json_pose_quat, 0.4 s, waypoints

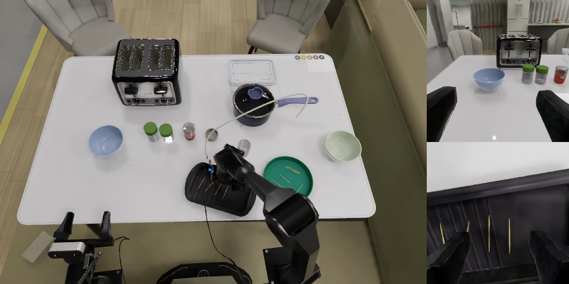R 312 -109 47, 0 0 -100, -49 -87 0, 61. L 186 296 185, 100 -1 -7, -1 -100 -5, 82. Camera 5 -46 975, 45 -3 -89, -6 -100 1
{"right": {"position": [0.312, -0.109, 0.047], "rotation": [0.002, -0.968, 0.252, 0.000], "gripper": 0.061}, "left": {"position": [0.186, 0.296, 0.185], "rotation": [0.012, -0.731, 0.021, -0.682], "gripper": 0.082}}

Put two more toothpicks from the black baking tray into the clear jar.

{"right": {"position": [0.311, -0.110, 0.027], "rotation": [0.001, -0.968, 0.252, 0.001], "gripper": 0.041}}
